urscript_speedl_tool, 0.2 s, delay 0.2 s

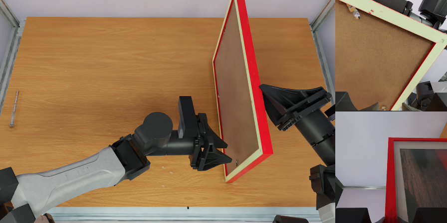R 210 514 272, -48 0 87, 1 100 1, 18. L 145 637 170, 99 10 5, 9 -37 -93, 40. Camera 843, 1 92 40, 100 -2 0

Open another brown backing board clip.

speedl(in_tool([-0.001, 0.000, -0.002, 0.00, 0.00, 0.00]), a=5) # right
rq_move(255) # right
speedl(in_tool([0.087, 0.017, 0.006, -0.02, 0.02, -0.67]), a=5) # left
rq_move(119) # left
